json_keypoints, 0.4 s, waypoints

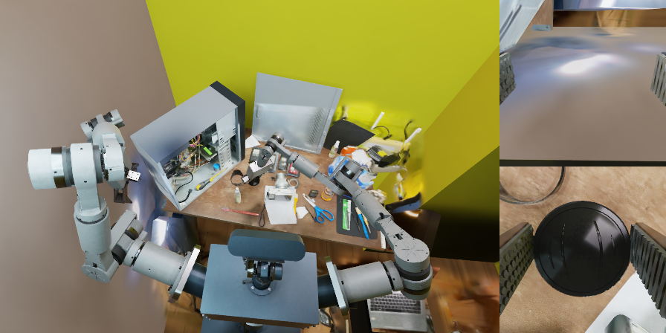R 491 50 65, 19 16 -97, 58 -82 -2, 61. L 238 458 351, 0 0 -100, -100 0 0, 81. Camera -175 27 1210, 54 3 -84, 8 -100 1
{"right": {"points": [468.6, 31.0, 181.0, 467.6, 83.1, 65.7, 514.2, 17.5, 63.7]}, "left": {"points": [237.8, 457.9, 471.0, 187.7, 458.0, 350.9, 288.3, 457.5, 351.2]}}

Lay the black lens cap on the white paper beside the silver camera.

{"right": {"points": [411.7, -13.1, 224.7, 415.0, 38.3, 110.2, 457.0, -21.9, 108.0]}}
